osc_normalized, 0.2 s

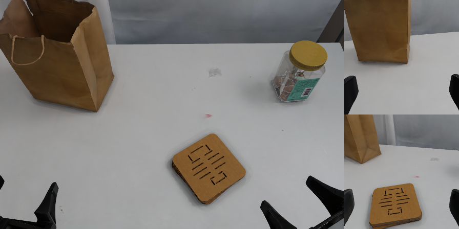R 168 -200 203, 84 49 -23, 47 -87 -13, 100. L 181 281 190, 97 -11 -22, -11 -99 -2, 100. Camera 5 0 721, 54 2 -84, 2 -100 -1

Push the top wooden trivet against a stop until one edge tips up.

[0.101, 0.035, -0.020, -0.123, 0.173, -0.005, -0.74, 0.016, -0.067, -0.011, 0.108, 0.033, -0.105, -1.00]
